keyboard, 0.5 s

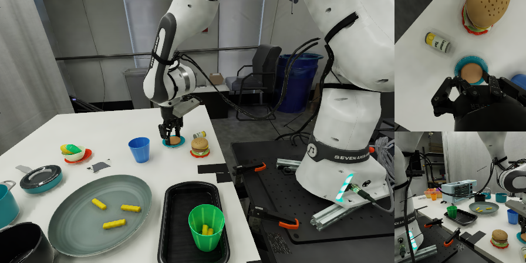R -121 433 726, 0 100 0, -52 0 -86, 64. Camera 449, -2 48 88, 100 4 0

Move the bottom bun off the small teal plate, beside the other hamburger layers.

> d5 r38 s45 x9
